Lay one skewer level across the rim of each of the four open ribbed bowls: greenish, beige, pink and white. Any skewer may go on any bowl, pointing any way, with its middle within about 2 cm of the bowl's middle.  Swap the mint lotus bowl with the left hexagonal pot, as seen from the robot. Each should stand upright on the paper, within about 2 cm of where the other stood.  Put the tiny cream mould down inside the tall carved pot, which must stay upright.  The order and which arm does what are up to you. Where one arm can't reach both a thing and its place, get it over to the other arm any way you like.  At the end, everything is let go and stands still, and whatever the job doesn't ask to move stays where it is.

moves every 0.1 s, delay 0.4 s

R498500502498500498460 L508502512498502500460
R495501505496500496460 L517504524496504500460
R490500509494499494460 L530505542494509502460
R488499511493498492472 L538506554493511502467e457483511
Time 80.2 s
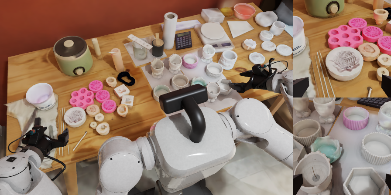C556 R608693405446560558575502567089e642658290 L413688339503558581600503494090e460692243

R485499514491497490484 L545506559492513502479e440449502
R484499515490497489495 L549509556490513502492
R483499517489497488500e517474553 L555516553486514502500e425417527
R483499517489498488500e513461556 L561517553485516502500e426423555
R483501517489497488500 L565516549486515503500e438427571
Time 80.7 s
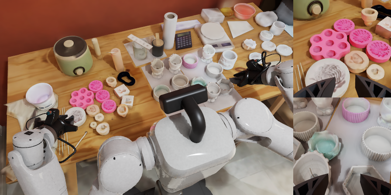C556 R604694409454573550575502566030e647653301 L426690360511564576598503482025e445683249

R484502516488497488500 L562511544489513504500
R486504515488498487500e485436557 L562507536494508503500
R486506515487498486500e475437559 L563508531496505504500
R484509516488496486500e466439560 L570510520496504503500
R483512517488495486500e461448561 L573510514496504503500
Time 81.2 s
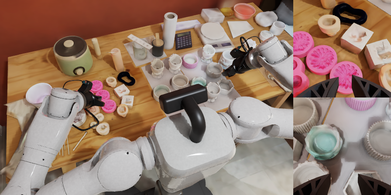C556 R596694417470590531573501568030e650633328 L458695387525577558592499462025e418646274

R482516517495489489500e466463549 L576509506497505502500
R483518516501484492500e474477534 L576508503497505502500
R489520510503484495500 L577508501497504502500
R493519509504485496500 L577507502497504502500
R494520507504486497500e486491514 L576512502498504502500
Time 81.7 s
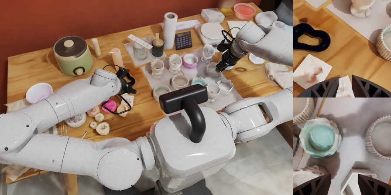C556 R591698423484597518568498574030e641613347 L488697397525580555591500459025e420621307

R494520505504487497500e486490513 L575515503499503501500
R499518503503489496500 L569523501498503501500
R497516502502491497500 L563527502
R497510502502493498500 L547524501
R498508502502495499500 L535518499
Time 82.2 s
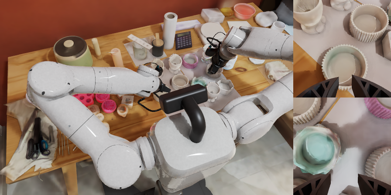C556 R586708428486597521545487588030e634608357 L525701399525582551590500456025e441612338

R499504501 L517509500
R499502499 L507504499
hold
hold
hold
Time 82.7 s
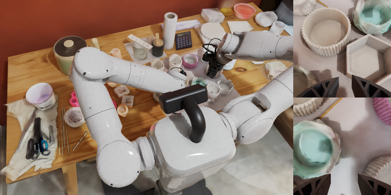C556 R585713430486596523535483592030e631608361 L546710400525583550589500454025e460617354

hold
R493508502 L504509507
R486516504 L507518513
R483520503 L508524515
R483520504 L508525515
R488517503 L505522511
R493515502 L503519506e515501504
R496514502 L502517503e515497503
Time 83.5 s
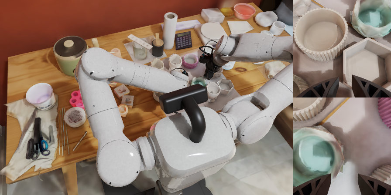C556 R580719431486596523535483592030e630611366 L548717405525583550589500454025e464621357

R496514502 L501515504
R498508501499500500469 L500509503501500500475
R499503501499500500469 L500504501500500500475
R500500501500500500482 L500501499500500500488
R501500500500500500492
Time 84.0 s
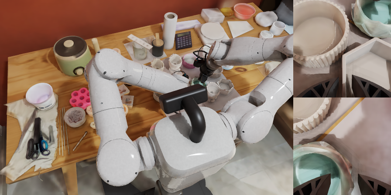C556 R577726431486596523535483592024e628615371 L550725409525583550589500454018e470624360

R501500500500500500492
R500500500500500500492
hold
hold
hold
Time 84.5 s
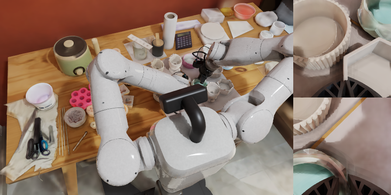C556 R577726431486597522535484592008e627613370 L550725408526583550589500454004e470622359

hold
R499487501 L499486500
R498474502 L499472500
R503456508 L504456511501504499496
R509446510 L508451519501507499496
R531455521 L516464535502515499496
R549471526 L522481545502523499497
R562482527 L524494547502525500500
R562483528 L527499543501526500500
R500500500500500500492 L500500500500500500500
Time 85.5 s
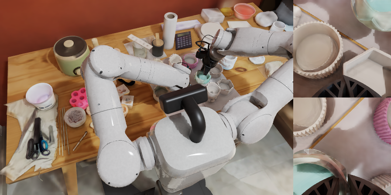C556 R584706436485597521533485593008e628608365 L556710415535583543578500437000e470619358

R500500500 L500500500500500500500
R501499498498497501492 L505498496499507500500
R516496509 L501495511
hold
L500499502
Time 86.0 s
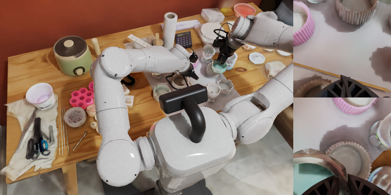C556 R596703442484597521532485593008e629606361 L562710424544583533560500420000e474622360

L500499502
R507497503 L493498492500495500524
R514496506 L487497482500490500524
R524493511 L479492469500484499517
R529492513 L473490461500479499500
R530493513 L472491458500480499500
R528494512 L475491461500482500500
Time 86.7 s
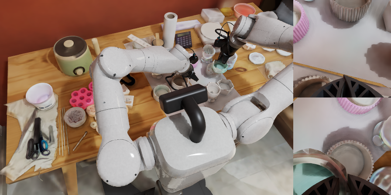C556 R601702444485597521533485593008e629607362 L560710421541583536565500424021e471620359

R521495509 L481493472500486500500
R516496507 L487494480501490500500
R509499503 L493496491501495500500
R504501501 L499497497
L500497502
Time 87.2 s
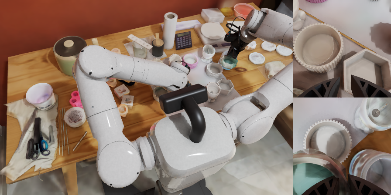C556 R614698449485597521533485593008e630607362 L547707403527583549588500452023e462615354

L500497501
L500497501
L500498501
hold
hold
